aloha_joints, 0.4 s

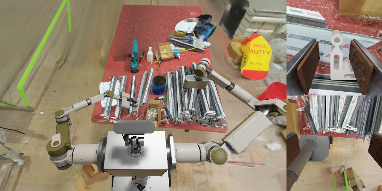R joints 25 38 -104 -70 -105 -125, 433 -375 373, 1 0 -100, -2 -100 0, 84. L joints 23 65 -74 -115 41 62, 532 36 40, 2 -75 -66, -100 -3 0, 36. Camera -173 -36 1279, 54 0 -84, -1 -100 -1
[0.410, 1.132, -1.296, -2.011, 0.713, 1.075, 0.43, 0.435, 0.664, -1.818, -1.230, -1.824, -2.174, 1.00]

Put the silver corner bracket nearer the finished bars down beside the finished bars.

[0.412, 1.135, -1.295, -2.010, 0.711, 1.075, 0.00, 0.435, 0.664, -1.818, -1.230, -1.824, -2.174, 1.00]
